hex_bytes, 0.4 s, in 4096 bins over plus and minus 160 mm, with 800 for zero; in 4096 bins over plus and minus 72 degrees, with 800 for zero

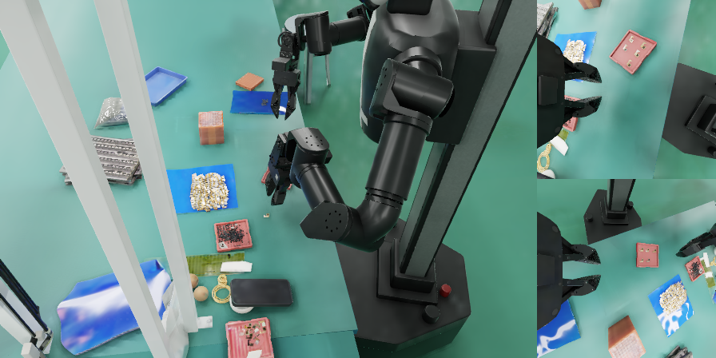R 43 995 1237, -12 93 -35, -95 0 32, 24. L 5 1042 903, -22 97 8, 31 15 -94, 31. Camera 1083, 0 73 69, 100 0 0

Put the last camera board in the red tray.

800800800800800800BAC74194F8D67AB73E9CFA83
